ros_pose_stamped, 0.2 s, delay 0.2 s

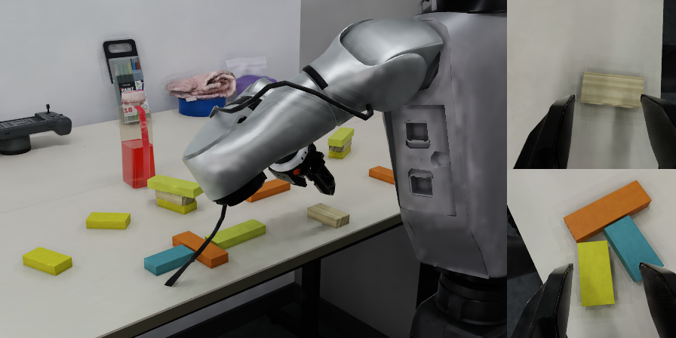R 197 -265 57, 31 61 -73, 88 -47 -2, 44. L 199 29 60, 8 -69 -72, -99 -13 2, 45. Camera -393 630 386, 73 -60 -34, -63 -77 0
right_pose: {position: {x: 0.1974, y: -0.2653, z: 0.0574}, orientation: {x: -0.798, y: -0.476, z: -0.312, w: 0.198}}
right_gripper: {position: 0.0437}
left_pose: {position: {x: 0.1986, y: 0.0289, z: 0.0603}, orientation: {x: 0.698, y: -0.609, z: 0.277, w: 0.255}}
left_gripper: {position: 0.0445}

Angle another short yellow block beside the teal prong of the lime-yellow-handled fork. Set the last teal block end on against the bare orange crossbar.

right_pose: {position: {x: 0.2359, y: -0.2965, z: 0.0723}, orientation: {x: -0.885, y: -0.270, z: -0.360, w: 0.120}}
right_gripper: {position: 0.0450}
left_pose: {position: {x: 0.2369, y: 0.1345, z: 0.0746}, orientation: {x: 0.832, y: -0.404, z: 0.340, w: 0.170}}
left_gripper: {position: 0.0441}
